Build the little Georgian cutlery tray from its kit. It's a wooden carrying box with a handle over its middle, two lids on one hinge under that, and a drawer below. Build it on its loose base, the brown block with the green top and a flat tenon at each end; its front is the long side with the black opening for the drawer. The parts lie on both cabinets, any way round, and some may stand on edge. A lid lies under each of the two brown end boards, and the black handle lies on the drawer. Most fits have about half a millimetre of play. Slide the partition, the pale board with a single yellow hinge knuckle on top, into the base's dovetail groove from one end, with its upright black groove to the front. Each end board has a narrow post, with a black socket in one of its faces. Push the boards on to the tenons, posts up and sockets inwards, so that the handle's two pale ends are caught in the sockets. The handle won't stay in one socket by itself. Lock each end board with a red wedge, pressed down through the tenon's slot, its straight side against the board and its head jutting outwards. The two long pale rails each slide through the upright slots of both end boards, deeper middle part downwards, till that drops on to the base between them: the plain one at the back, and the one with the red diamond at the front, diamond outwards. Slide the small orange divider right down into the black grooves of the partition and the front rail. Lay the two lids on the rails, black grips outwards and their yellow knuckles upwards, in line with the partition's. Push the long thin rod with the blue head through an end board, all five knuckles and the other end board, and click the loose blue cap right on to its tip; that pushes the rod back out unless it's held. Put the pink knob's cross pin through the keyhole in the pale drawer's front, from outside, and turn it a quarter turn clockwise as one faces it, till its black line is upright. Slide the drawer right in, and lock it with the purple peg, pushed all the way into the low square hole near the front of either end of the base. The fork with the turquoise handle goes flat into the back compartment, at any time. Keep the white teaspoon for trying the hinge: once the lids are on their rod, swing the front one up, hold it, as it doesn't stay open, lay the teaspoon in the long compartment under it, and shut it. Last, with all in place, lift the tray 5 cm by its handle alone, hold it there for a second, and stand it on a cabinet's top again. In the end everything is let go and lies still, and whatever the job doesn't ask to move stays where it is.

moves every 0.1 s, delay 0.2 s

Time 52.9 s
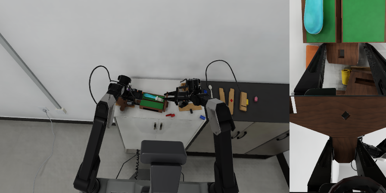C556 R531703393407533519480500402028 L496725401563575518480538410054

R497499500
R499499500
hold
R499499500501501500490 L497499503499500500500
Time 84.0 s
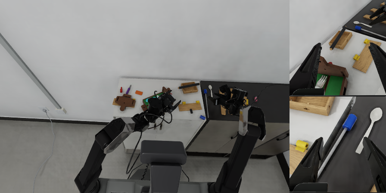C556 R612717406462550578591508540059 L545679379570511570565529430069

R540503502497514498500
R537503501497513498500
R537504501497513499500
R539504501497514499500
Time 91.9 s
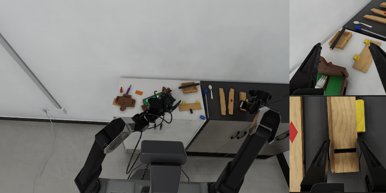C556 R665726395520576561594501467038 L545679379570511570565529430069

R465480496507491492490
R466479497509491492490
R468481497508491493490
R467482497508491492490
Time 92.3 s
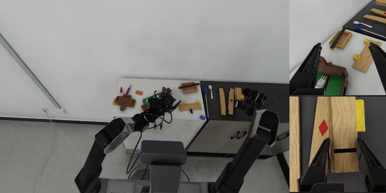C556 R653719395520568571597493479038 L545679379570511570565529430069

R465481497509490492490
R467483497508491493490
R467484497508491493490
R465485497509491492490
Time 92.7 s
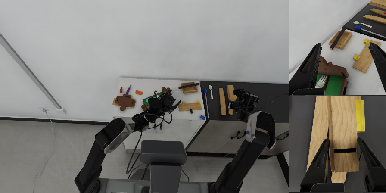C556 R640715395517559579598485490038 L545679379570511570565529430069

R468487497508491493490
R470488497507492493490 L485502499498498500500
R472489497507492493490 L470505498495497500500
R468489497508491494490 L461506497493496501500
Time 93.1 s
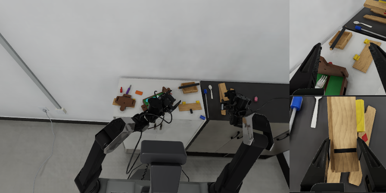C556 R628711395512550586597475500038 L544679379570512570565529430069

R478492498506494496490 L470501500496496500500
R478493498505494495490 L471503498496497500500
R475492498506494494490 L467508496494497501500
R468492497507492493490 L460510497493496502500
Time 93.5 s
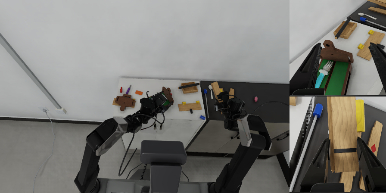C556 R618709394507542591594468508038 L533680378567517572568525431069

R478493498505494495490 L472503498495497501500
R479495498505494496490 L472504498495497501500
R476494498507493495490 L467506497494496500500
R468495497507491493490 L459510497493495501500
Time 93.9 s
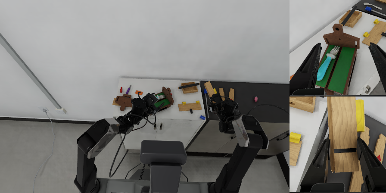C556 R608707394502535594590459514038 L521683377564523574571521432069

R478498497504494495490 L472504497496497501500
R478498498504495496490 L472504497495497501500
R476495498506494495490 L468506496494497500500
R468495497507491494490 L459508497493495501500
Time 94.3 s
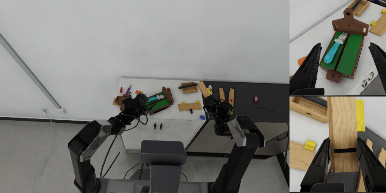C556 R599705394495528596585451519038 L510685376560529574573517434069

R479498498504494496490 L472504498496496501500
R479498498504494496490 L472504498496496500500
R475495498506493494490 L468506496494497500500
R468494497507491493490 L459509496492495501500
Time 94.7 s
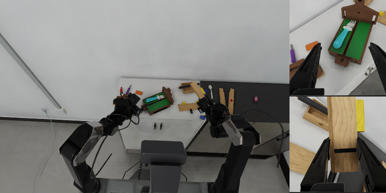C556 R589703393488522597580444523038 L498687376557534575576513436069

R478497497504494496490 L472503498496496500500
R479497498505495496490 L472504497496496500500
R475494498507493494490 L467506496494497501500
R468494498507491494490 L459508496493495502500
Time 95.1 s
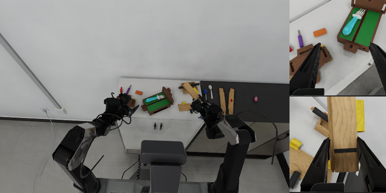C556 R579702393480516597573436525038 L487689375553540575579509439069

R478496499504494496490 L472503498496496501500
R478496498505494496490 L473504498496497500500
R474493498507493495490 L468505497495497501500
R467493498507491494490 L458505497494495501500
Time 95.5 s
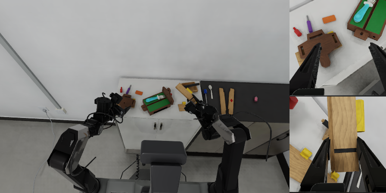C556 R570701392473512595565429527038 L475691374549546574581506442069

R478495499505494496490 L473502498497496500500
R478494499505494496490 L472502499497497500500
R474493499507492495490 L469505497496499500500
R467492498508490494490 L459506498495498500500
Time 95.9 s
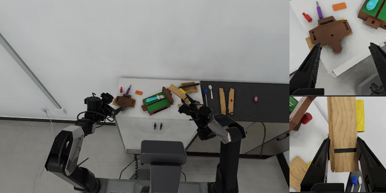C556 R560700392465508593556422528038 L463693373546552572583502445069

R479495499505494496490 L473503499497498500500
R476495498505494496490 L486501502502503497500
R469494498507492493490 L497501501505511494500
R467494497507491494490 L494505502504509495500
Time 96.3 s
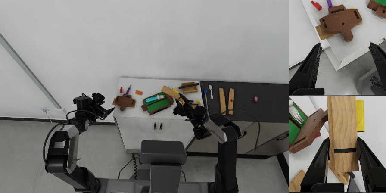C556 R551699391456504590547416527038 L453694373547554570583500444069

R467495497507490494490 L496505502504508495467
R465494498508490493490 L500502502506511494467
R468494498507491494490 L500503501506510495479
R467495497507491494490 L499504502505509496500
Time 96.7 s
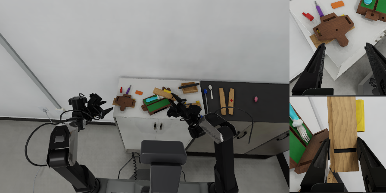C556 R538697391446501584535410524038 L453694373562544565573498432048

R465495498507490493490 L500502502506511495500
R468495498507491494490 L500501503506509495500
R468496498507492494490 L499501504506509495500
R465497497508491493490 L501500503507511495500
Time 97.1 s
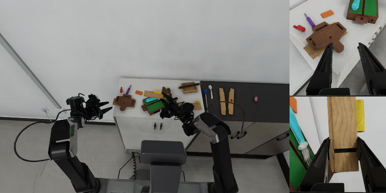C556 R525696390435500576523405519038 L454695373574534558562499421036

R468498497507491494490 L500501503506509495500
R467499497507491494490 L501501504506510495500
R465500498507490493490 L502501503507512495500
R468499498506491495490 L501502504505510495500
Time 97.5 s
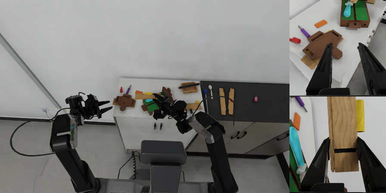C556 R514696389428500569513402513038 L455695374583525550552501414036

R468499498507491494490 L504504505502504497500
R468500498508491493490 L507503505501501499500
R469500498506492495490 L510503503
R482500499503495497490 L508503501
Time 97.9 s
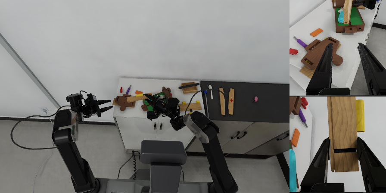C556 R500696389419502558500400504038 L456695376590516541541504409036

R486500499503496498490 L504503500
R486499500504496497490 L501502499
R485497499504496497490
R487497499503496498490
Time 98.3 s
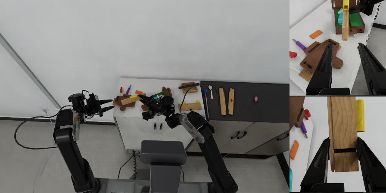C556 R492698388415505552494400499038 L458695376590516540540505409036

R490498500503497499490
R492498501503498499490
R492499500502498499490
R492497499502498499490
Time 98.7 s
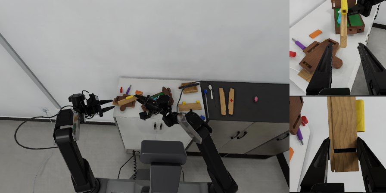C556 R488697388413505549491401494038 L458696376590516540540505409036

R492497499502497499490
R495497500
R499497501
R501497501
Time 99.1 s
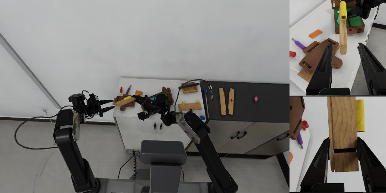C556 R485698387411507546489401493038 L458696376590516540540504409036

R501496501
R501496501
R501496501
R501497501
R501498501
hold
L502503501499501499500
L504506502
L511507505
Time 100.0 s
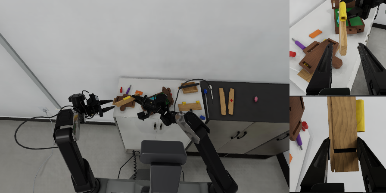C556 R484698387411507545489401492038 L458696376590516540540504409036

L517506507
L520504507
L517504506
L513503505
